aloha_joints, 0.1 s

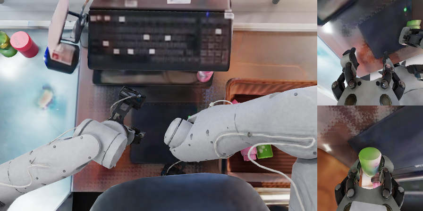R joints -147 91 122 -112 -41 -26 23, 297 -76 27, 6 -4 -100, 50 87 0, 52. L joints 40 -50 -29 -125 43 40 -87, 337 87 117, 28 -18 -94, -50 -87 2, 73. Camera 193 7 958, 24 -1 -97, -4 -100 0
[0.695, -0.880, -0.514, -2.187, 0.752, 0.694, -1.519, 0.61, -2.557, 1.583, 2.130, -1.948, -0.720, -0.448, 0.400, 0.43]

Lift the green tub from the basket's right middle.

[0.644, -0.849, -0.482, -2.194, 0.713, 0.708, -1.530, 0.62, -2.580, 1.591, 2.123, -1.934, -0.728, -0.440, 0.403, 0.28]
